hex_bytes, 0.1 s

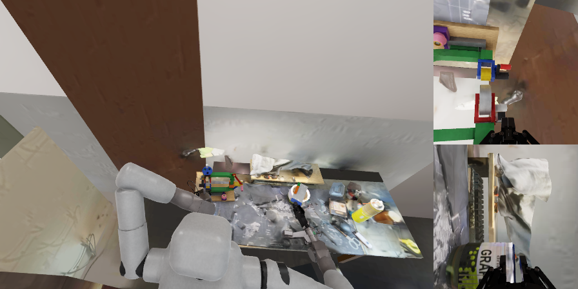R 483 1073 466, -20 0 98, 0 -100 1, 19. L -61 972 499, -14 74 66, -98 -3 -19, 0. Camera 1193, 2 76 65, 100 -2 0

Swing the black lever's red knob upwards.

8007FC851800800800BD1800800800800800800FFF
